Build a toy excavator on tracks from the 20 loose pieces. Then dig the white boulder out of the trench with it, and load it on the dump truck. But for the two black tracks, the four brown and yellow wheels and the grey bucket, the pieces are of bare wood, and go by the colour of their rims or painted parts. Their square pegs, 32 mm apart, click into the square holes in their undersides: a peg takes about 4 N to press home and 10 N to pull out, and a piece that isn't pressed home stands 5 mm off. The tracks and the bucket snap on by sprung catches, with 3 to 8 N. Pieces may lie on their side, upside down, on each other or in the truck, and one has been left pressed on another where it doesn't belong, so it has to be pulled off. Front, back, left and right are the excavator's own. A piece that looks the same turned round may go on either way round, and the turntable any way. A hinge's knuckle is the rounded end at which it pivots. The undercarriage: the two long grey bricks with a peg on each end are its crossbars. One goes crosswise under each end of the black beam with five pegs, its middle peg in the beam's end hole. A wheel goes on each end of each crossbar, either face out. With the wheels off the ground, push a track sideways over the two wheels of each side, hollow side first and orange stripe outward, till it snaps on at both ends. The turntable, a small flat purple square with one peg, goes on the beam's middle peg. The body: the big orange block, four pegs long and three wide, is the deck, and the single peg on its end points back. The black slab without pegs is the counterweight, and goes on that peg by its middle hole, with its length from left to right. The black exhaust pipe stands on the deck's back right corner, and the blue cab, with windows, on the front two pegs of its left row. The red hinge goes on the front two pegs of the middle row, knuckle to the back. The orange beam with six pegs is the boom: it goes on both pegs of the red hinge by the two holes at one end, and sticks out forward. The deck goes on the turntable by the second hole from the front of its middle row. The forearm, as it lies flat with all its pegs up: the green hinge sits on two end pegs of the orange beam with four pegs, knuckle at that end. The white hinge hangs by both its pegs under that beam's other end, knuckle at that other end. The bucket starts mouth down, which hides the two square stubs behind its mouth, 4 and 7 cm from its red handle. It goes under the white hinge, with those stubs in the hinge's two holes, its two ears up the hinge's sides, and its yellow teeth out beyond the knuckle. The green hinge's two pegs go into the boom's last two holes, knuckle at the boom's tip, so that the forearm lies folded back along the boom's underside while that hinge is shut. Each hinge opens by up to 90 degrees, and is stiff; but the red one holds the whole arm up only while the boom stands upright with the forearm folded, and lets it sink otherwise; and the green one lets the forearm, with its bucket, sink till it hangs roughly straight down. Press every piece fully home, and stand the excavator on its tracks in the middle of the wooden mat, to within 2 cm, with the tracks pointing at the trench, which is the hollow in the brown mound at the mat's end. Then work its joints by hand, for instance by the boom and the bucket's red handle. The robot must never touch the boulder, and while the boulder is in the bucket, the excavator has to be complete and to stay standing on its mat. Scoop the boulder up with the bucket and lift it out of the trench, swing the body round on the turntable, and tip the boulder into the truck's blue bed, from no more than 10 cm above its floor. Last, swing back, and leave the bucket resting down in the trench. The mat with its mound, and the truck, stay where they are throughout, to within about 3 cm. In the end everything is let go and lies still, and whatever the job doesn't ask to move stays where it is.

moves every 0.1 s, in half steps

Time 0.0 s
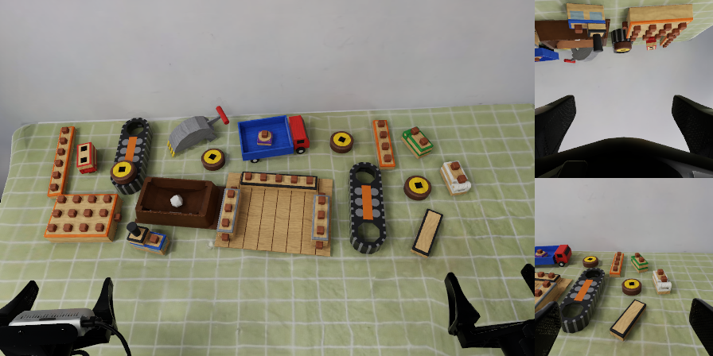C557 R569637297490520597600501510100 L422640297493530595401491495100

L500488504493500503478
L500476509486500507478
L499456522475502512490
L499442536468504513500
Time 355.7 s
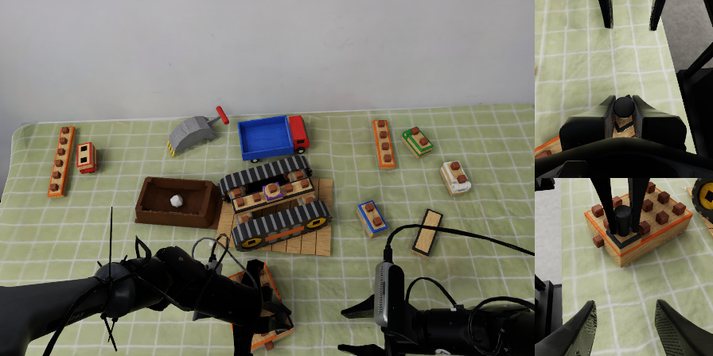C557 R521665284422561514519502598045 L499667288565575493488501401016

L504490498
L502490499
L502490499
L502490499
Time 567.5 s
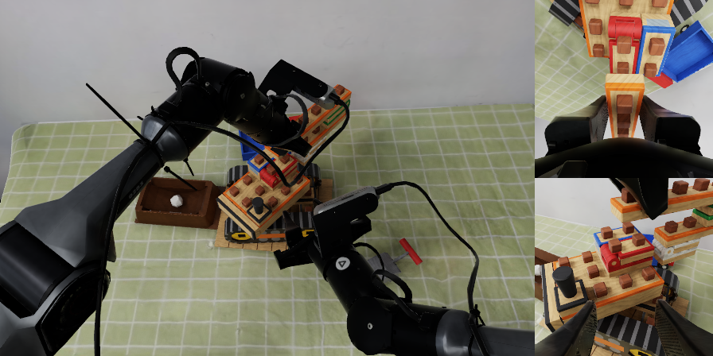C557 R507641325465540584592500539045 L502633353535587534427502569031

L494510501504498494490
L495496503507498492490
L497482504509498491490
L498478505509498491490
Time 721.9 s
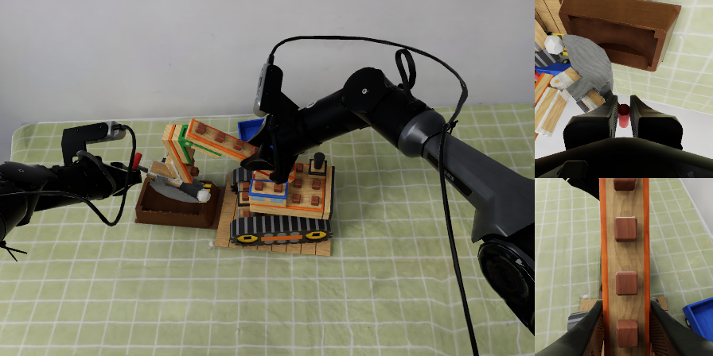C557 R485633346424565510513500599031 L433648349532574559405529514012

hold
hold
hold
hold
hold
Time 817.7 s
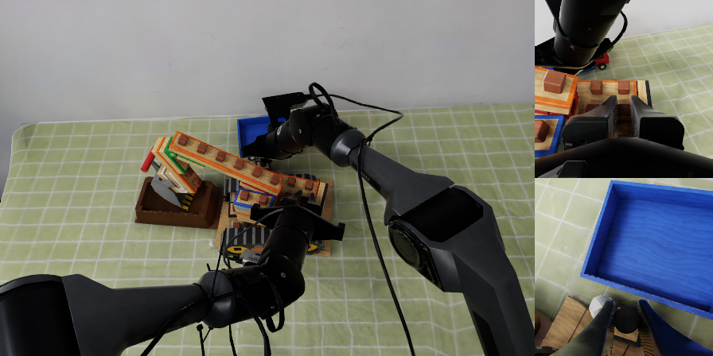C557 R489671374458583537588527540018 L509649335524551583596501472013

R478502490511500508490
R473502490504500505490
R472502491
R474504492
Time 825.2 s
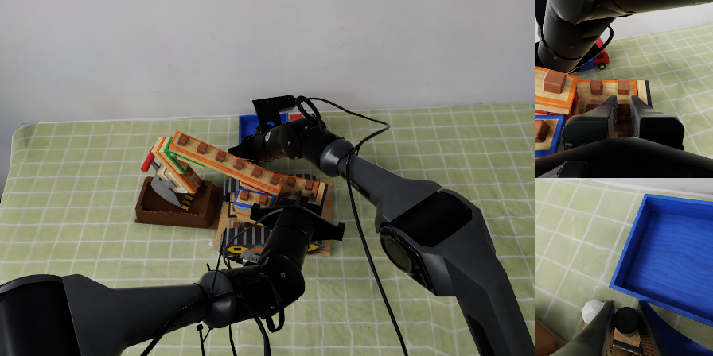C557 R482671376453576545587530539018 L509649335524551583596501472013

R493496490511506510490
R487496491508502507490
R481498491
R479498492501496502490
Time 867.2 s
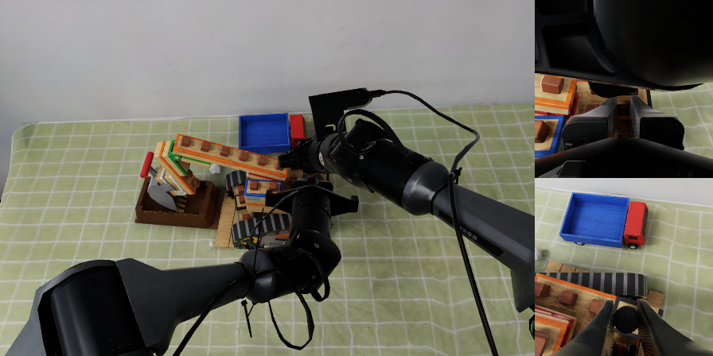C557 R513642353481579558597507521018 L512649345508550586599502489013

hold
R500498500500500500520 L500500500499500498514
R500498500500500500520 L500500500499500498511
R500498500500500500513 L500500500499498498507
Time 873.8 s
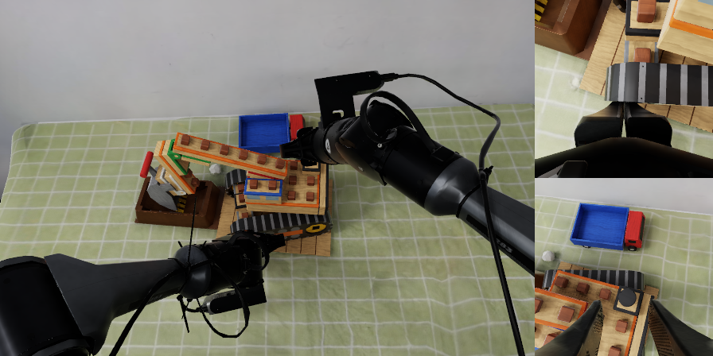C557 R514630349481579558598508521036 L480674324490588547598500520000

L492488517502514499500
L492488517502514499500
L492488517502512499500
L493488519504512500500
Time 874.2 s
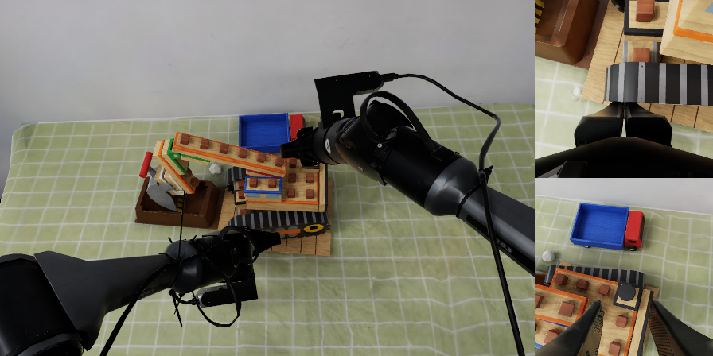C557 R514630349481579558598508521036 L478674327494588547599500513000

L491488519504514500500
L494488516504510498500
L498486510502506499500
L501486506
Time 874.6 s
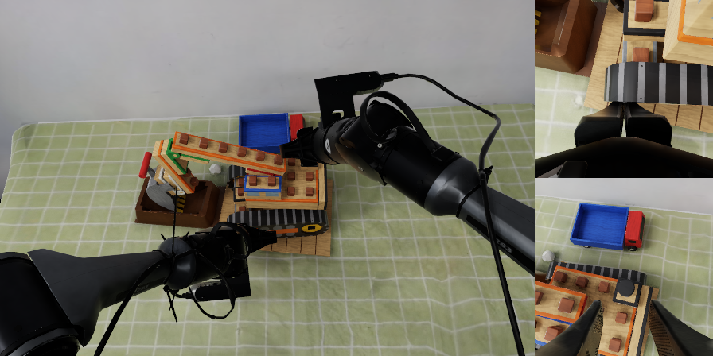C557 R514630349481579558598508521036 L477674328496588548600501508000

L501486506
L501486506
L501486506
L503488505
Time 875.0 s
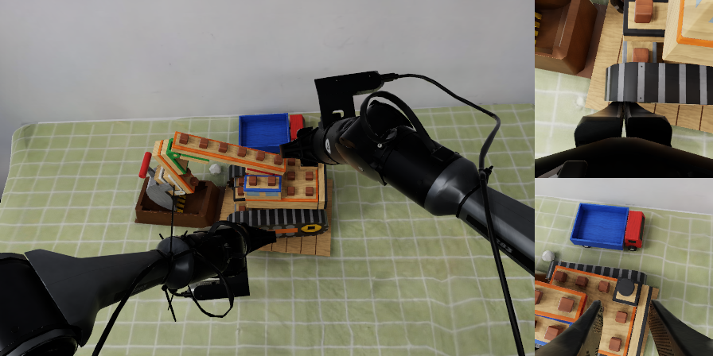C557 R514630349481579558598508521036 L477673328496588548600501507000

L502492504
L504494503
L504496503
L501496502
hold
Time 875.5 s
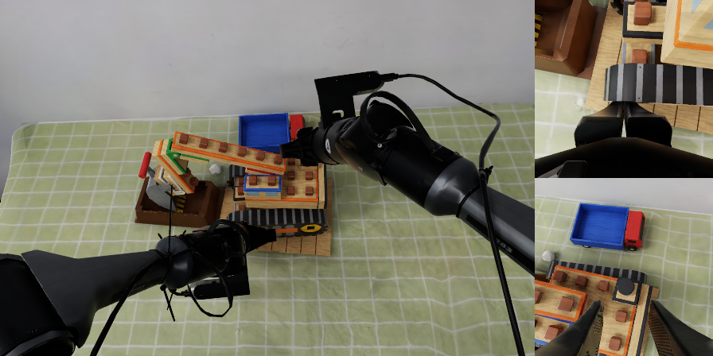C557 R514630349481579558598508521036 L477672329496588548600500507000

hold
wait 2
R496486502500496500500 L503488488
R493470503500494500500 L505474473
R479460512500484500519 L502466471498490492500
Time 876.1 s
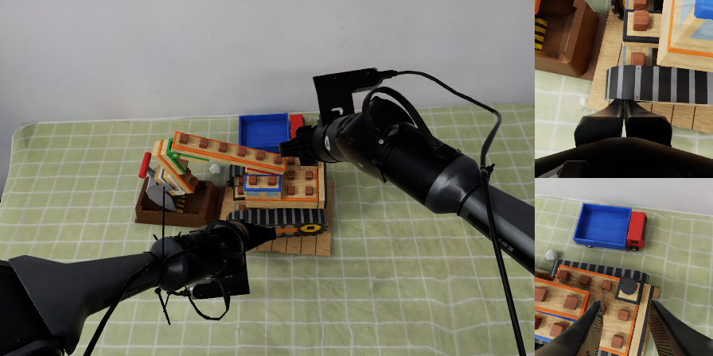C557 R513628349480579557597508523041 L478669328497587550600499508000

R465458521502474499519 L499470470497482484500
R453462526502464499508 L493480475494474478536
R450468530504460498500 L487488482493468475536
R449468528504456500500 L482492486491464471525
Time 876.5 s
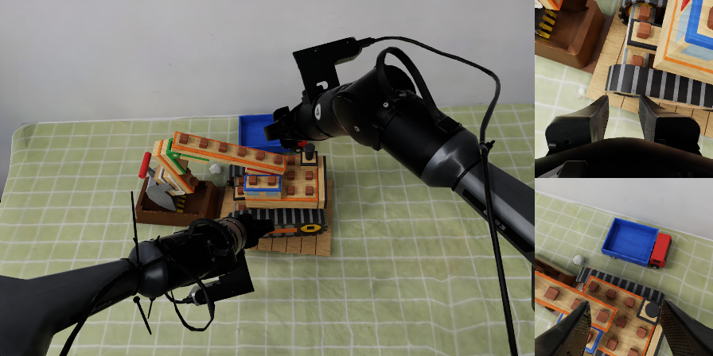C557 R505620352468578554591508542054 L478662326501587549597486521033

R448466526506456499500 L482494491492462468505
R453472522508456498500 L485496496494462468500
R455480517508456498500 L487496500496464467500
R459492512508456498500 L488496503497464466500
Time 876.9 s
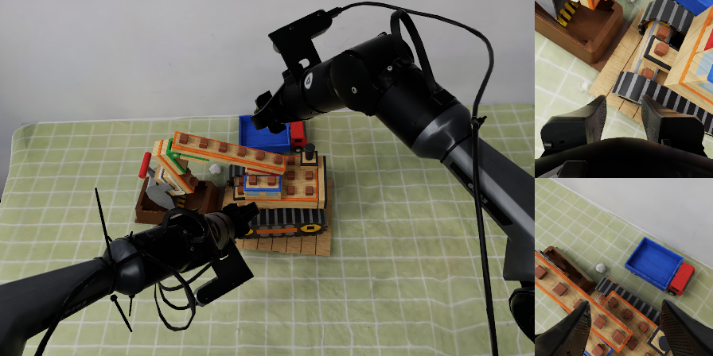C557 R498614355456575549579507560054 L475660327505587548588473539035

R460500510506456499500 L486496504498464468500
R463508506506454499500 L487498506498462468500
R466514503506454499500 L487498506500462467500
R469522499506454499500 L486498509499462465500
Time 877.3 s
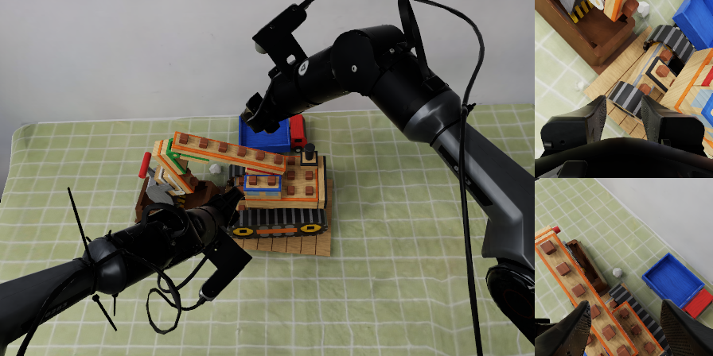C557 R491615355444573538559504581054 L472657329510585552569457558035

R470528496505454502500 L486498509499462465500
R472536491504454503500 L485496509499464465500
R475542489504456503500 L486498507501464464500
R476544487504456505500 L484498508501464464500
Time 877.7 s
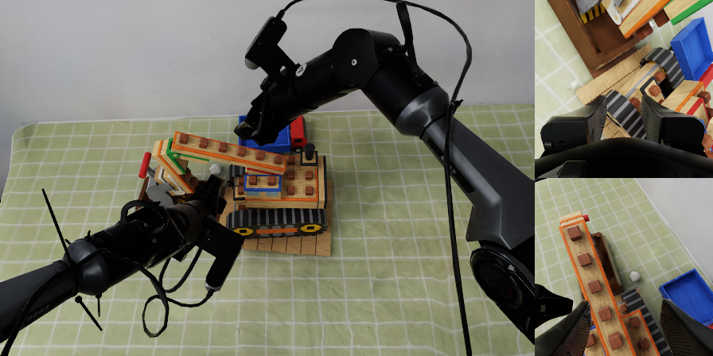C557 R486620353434571525537502593054 L469655332514582555546445569035

R478544486503456507500 L486498509501464464500
R480546485505456511500 L485496509501466464500
R482546484505458511500 L485494509501466464500
R486538489505464511500 L484496508501466464500
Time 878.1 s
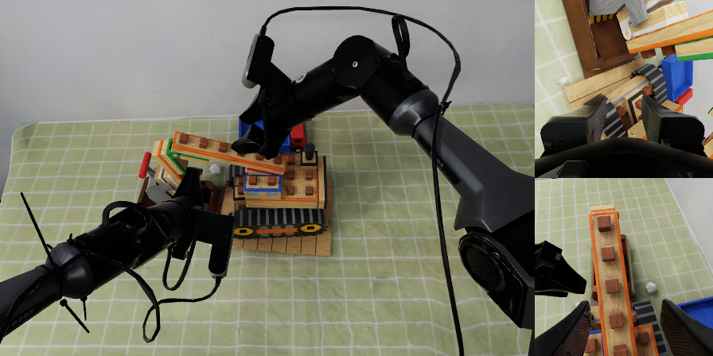C557 R483625351426567511514500599054 L465652335517578560519437576035

R489530492503472512500 L486496507500466462500
R496520495502484508500 L485496505500468462500
R499514498500492504500 L485496505500470462500
R500512500 L486496504500470462500
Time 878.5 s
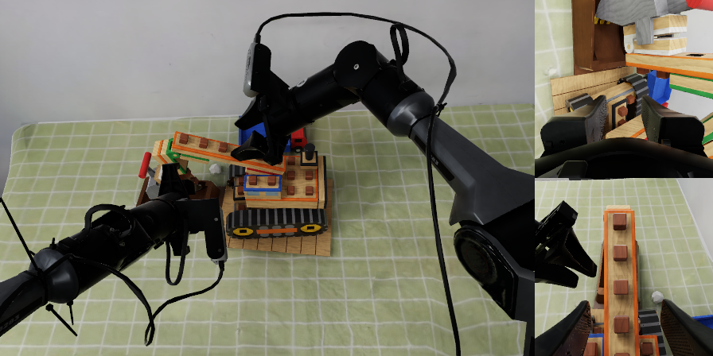C557 R482627350423564506505498600054 L462650337520573565492435576035

R501510502 L486496504499470461500
R501510502 L487496501499470461500
R501510502 L487496501499472461500
R501506502 L488496499498472459500
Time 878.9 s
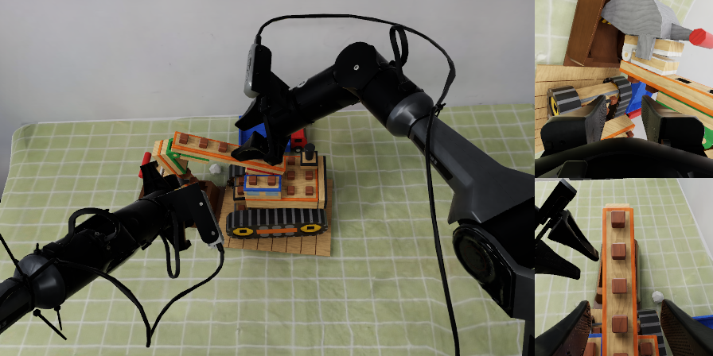C557 R482628350423563505505498600054 L459648338522569569466439572035

L488496499498472459500
L488496497498472457500
L489498496497472455500
L489498496496472453500
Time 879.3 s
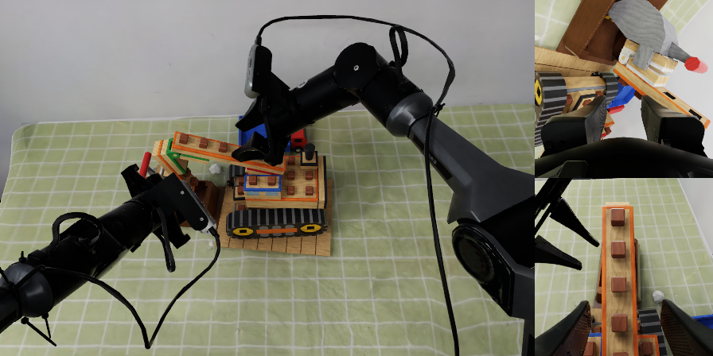C557 R482628350423563505505499600054 L456646339524564573446447565035

L489498496496472453500
L491496495496474453500
L492496493497476455500
L492498493497478455500
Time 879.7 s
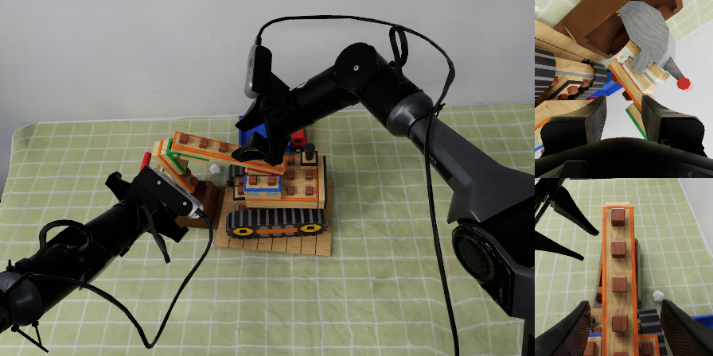C557 R482628350423564505505499600054 L453644339527558577422466553035

L492498493496478453500
L492500493496478453500
L494500492496480453500
L493500490498480453500
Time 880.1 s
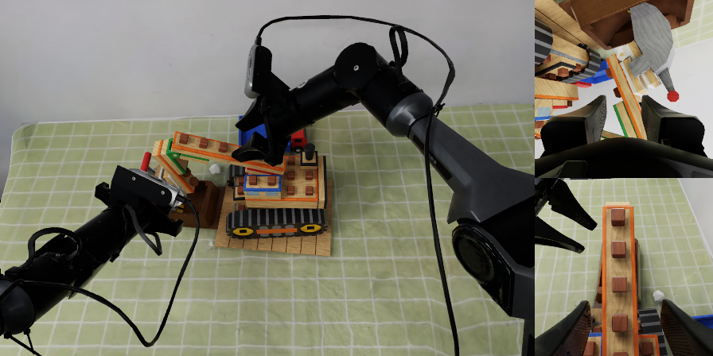C557 R482628350423564505505499600054 L450643339529553580410486542035

L493498490498480453500
L491498491498480453500
L488498493500478452500
L482500495500476452500
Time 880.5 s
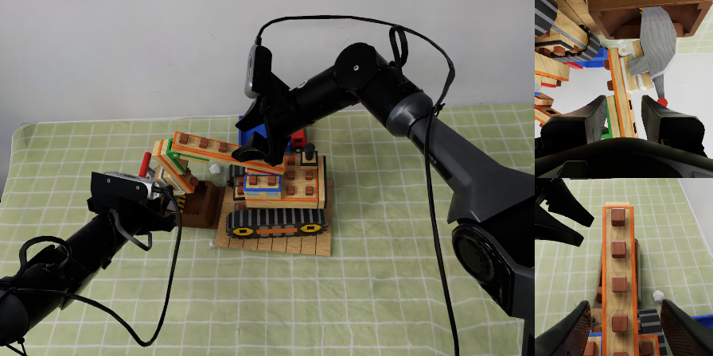C557 R482628350423564505505499600054 L447642338530546584405508530035

L478502495502474453500
L471502496505472454500
L468504497507472457500
L475506498504480470500
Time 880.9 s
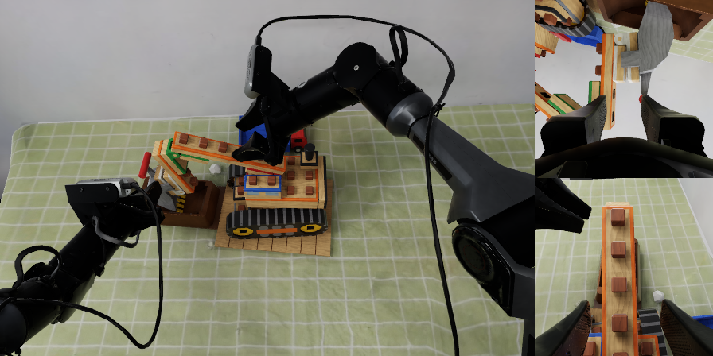C557 R482628350423563505505499600054 L442641338526536590406529516035

L477508498502484475500
L479510497501486478500
L479512497501486479500
L486512498501490484500
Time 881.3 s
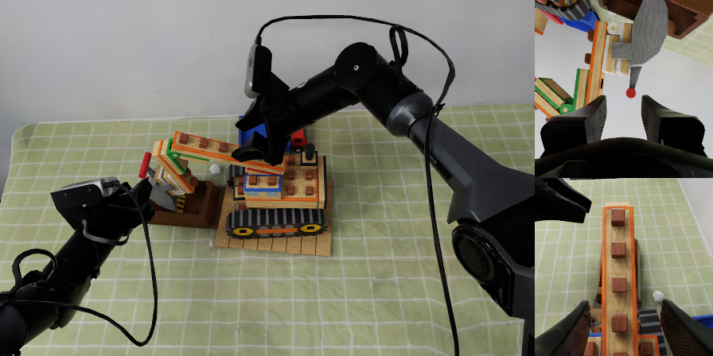C557 R482628350423563505505499600054 L439640339522531592408538509035

L493514503499492487500
L499516507499494489500
L501516511498496492500
L500512513501496493500
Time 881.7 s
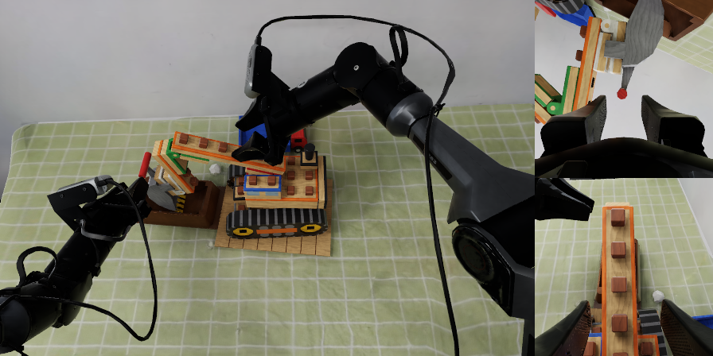C557 R482628350423563505505499600054 L437642340519531593409542505035

L505510511
L505506506
L508504503
L507504501
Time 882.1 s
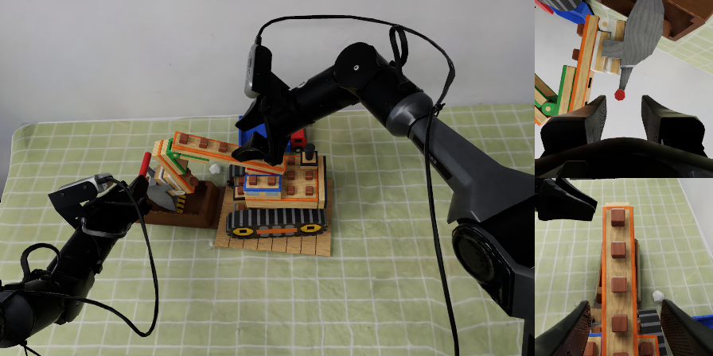C557 R482628350423563505505499600054 L436642341519531593410543504035

L507506501
L507506501
L506504499
L504502498
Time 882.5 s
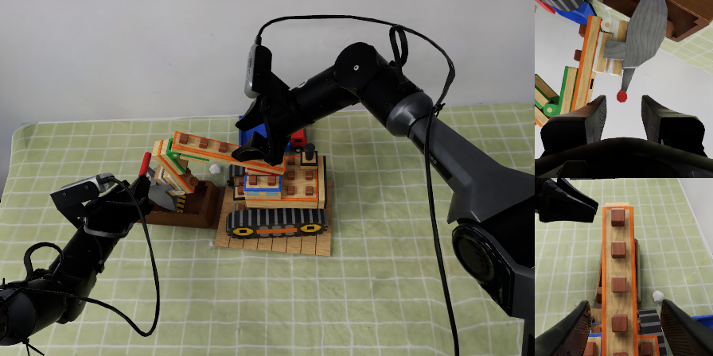C557 R482628350423563505505499600054 L437642342519530594410543505035

L501504497
L501504497
L501504497
L499504498
L499504498
hold
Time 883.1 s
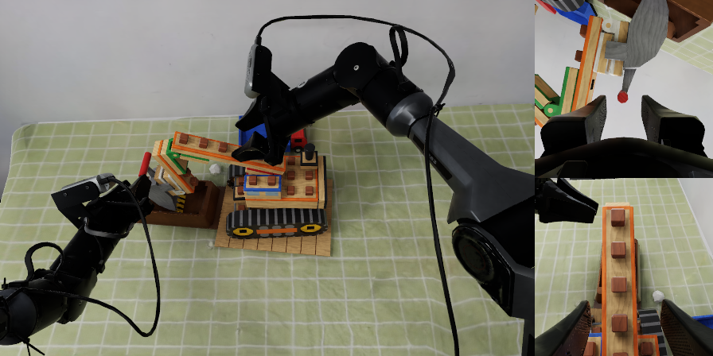C557 R482628350423563505505499600054 L437642342520530593410543505035

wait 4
R491508495 L500500504
R481516493 L498500510
R474522492 L500502515
R471526496 L501500522
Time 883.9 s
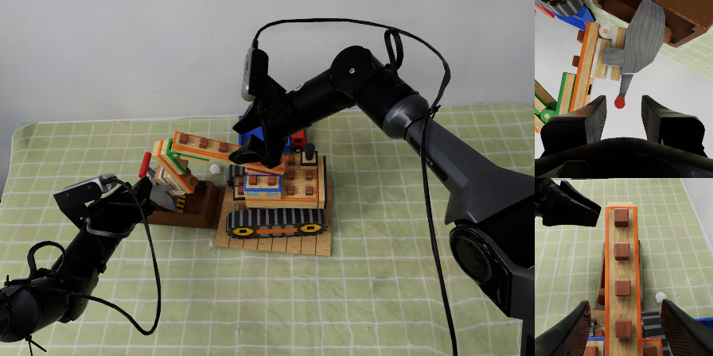C557 R480630349423564504505499600054 L437644342520531593410544504035

R473524499 L502496523
R478522504 L504494522
R482518504 L504492522
R482514504 L505492520
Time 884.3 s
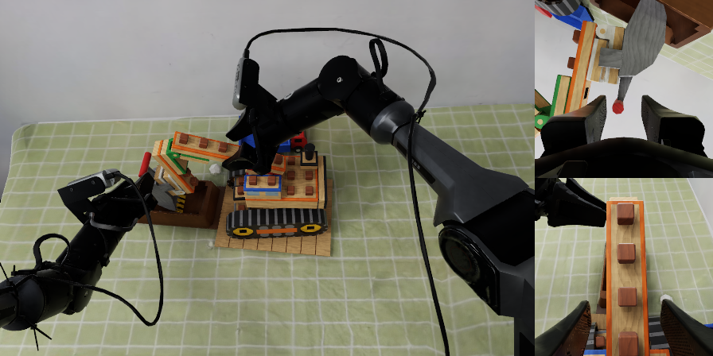C557 R477633349423564503504500600054 L438645345519532593410543504035

R483510506 L505492520
R483508506 L505494520
R485506505 L504492518
R487502506 L505492515
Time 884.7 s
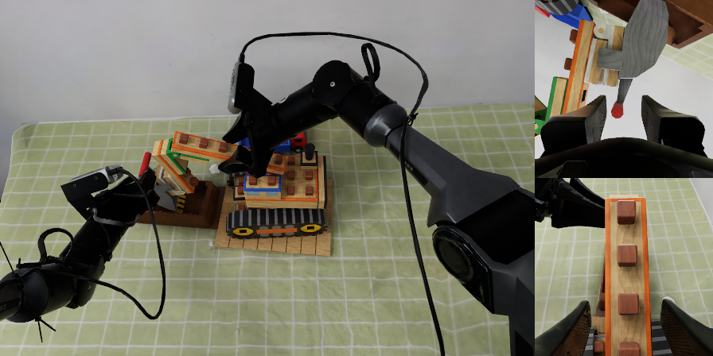C557 R476635349423564503504500600054 L438646347519532593410543504035

R491500504 L503490512
R494498505 L502490510
R494498505 L504490509
R494498505 L503490507
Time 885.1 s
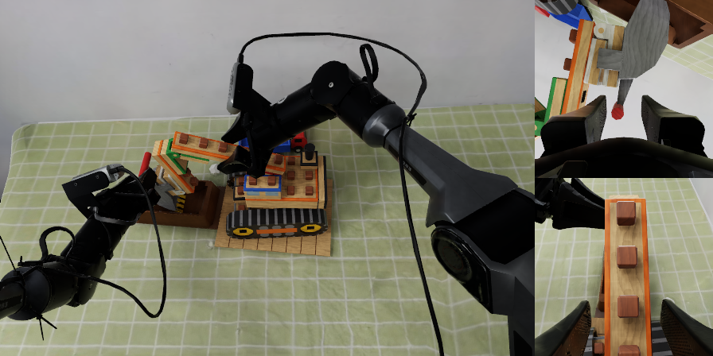C557 R475635349423564503504500600054 L438646347519531593410543504035

R494498505 L503490507
R495498503 L501492506
L502494504
hold
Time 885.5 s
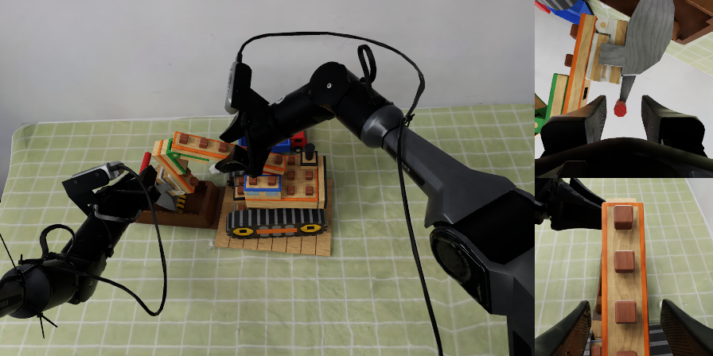C557 R474635350423564505505499600054 L438645348520530593410543505035

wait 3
L499500503
R497500499 L500500504
L500500504
R498498501 L500502504
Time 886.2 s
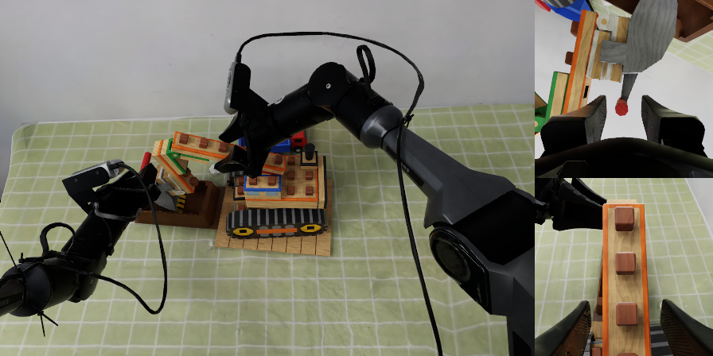C557 R474635350423564505505499600054 L438644349520530594410543505035

L499504503
L500504500
L500504500
L499504498
L499504498
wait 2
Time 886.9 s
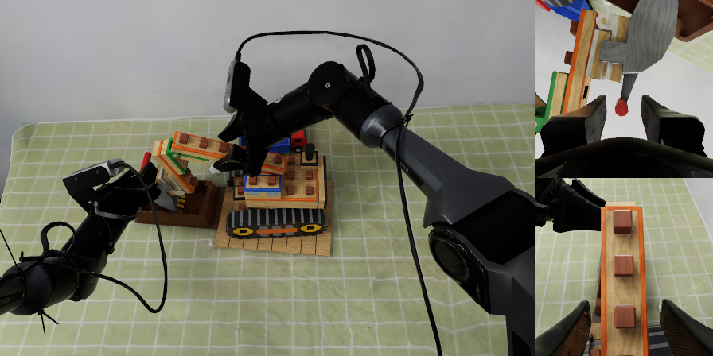C557 R474635350423563505505499600054 L438644349520530594410543505035

hold
R502502499498500501495 L500502500498500501495
R501502497498500501495 L500502500498500501495
R501502497500498500493 L500502500498500501493
R501502497498498501493 L500500500500500500493
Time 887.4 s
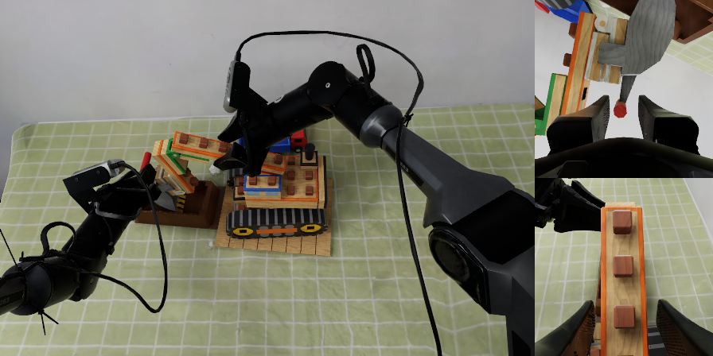C557 R474635350423563505505499600046 L438645349519531593410543505027

R501502497498500501493 L500498500500500500493
R498502496498500501493 L500498500500500500493
R498500496500500500493 L500498500500500500493
R501500497499498498493 L500498500502500499493
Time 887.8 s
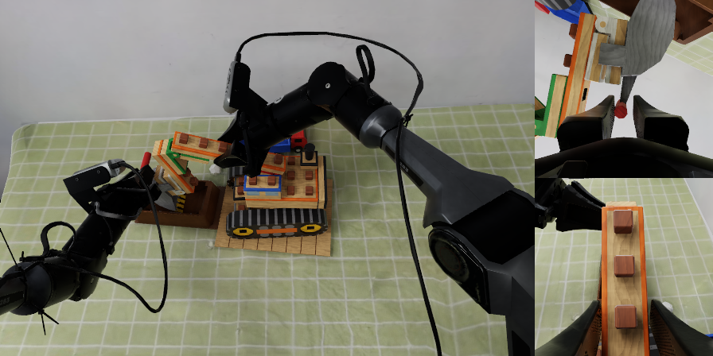C557 R474635350423563505505499600036 L438645349519531593410543505017

R502500499500500500493 L500498500502500499493
R500500500500500500493 L500498500500500500494
R500500500500500500493 L500500500500500500495
R500500500500500500493 L500500500500500500495
